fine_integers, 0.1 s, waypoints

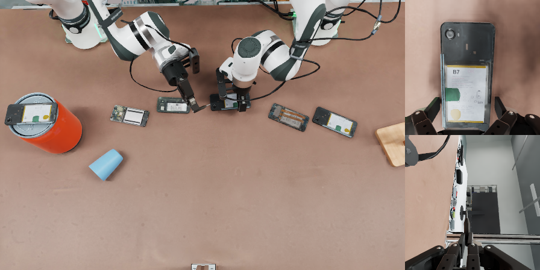R 474 -13 230, 88 48 -7, 6 3 100, 10. L 335 157 4, 0 0 -100, -99 -11 0, 89. Camera 856 27 1047, -33 -2 -94, 0 100 -2
47365,-1316,23009,9698,16265,15259,988,33499,15684,432,23347,-20974,59,8864

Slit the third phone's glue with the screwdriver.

47391,-1299,22983,9654,16349,15292,4,33559,15668,564,23358,-20954,79,8838
